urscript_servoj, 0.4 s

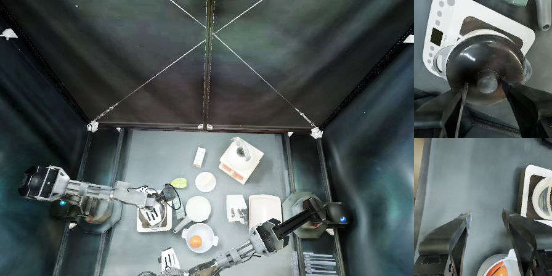R joints 27 52 -58 -26 72 12, -215 151 124, 20 53 -82, 91 21 35, 38. L joints -4 -13 35 0 69 -36, -18 218 121, 0 2 -100, -86 -51 -1, 41. Camera -196 5 1225, 43 -1 -90, 2 -100 2
servoj([0.4634, 0.9021, -1.0073, -0.4603, 1.2537, 0.2170]) # right
rq_move(102) # right
servoj([-0.0728, -0.2273, 0.6132, 0.0079, 1.2078, -0.6269]) # left
rq_move(87) # left

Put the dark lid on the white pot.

rq_move(103) # right
servoj([-0.0761, -0.2754, 0.4708, 0.0057, 1.3885, -0.6280]) # left
rq_move(86) # left
